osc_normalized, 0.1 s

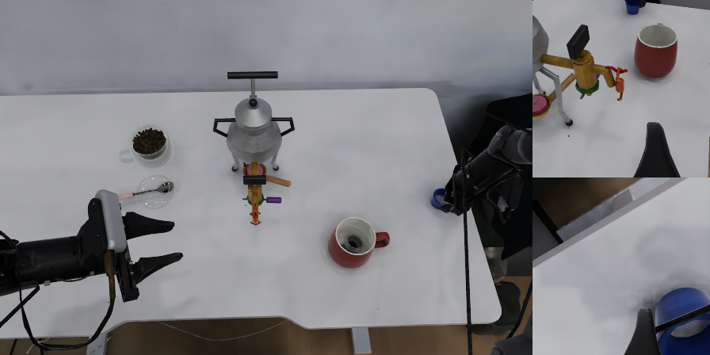R 390 -429 37, 6 10 -99, -86 51 0, 51. L 222 133 260, 28 -86 -42, -95 -31 0, 43. Camera -1 0 850, 49 -2 -87, -4 -100 1

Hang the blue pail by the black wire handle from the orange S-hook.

[0.008, 0.037, 0.030, -0.030, -0.038, 0.068, 0.79, 0.000, 0.000, 0.000, 0.000, 0.000, 0.000, 0.13]
